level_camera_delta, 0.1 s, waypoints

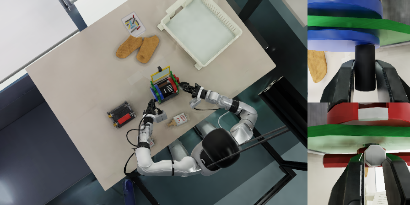R 140 1382 263, -91 18 37, -11 -97 21, 13. L -10 1400 185, 19 45 87, 24 84 -48, 17. Camera 1474, 0 99 13, 100 0 0

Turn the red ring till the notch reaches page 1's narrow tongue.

R498494499486499493487 L500504498499500500494
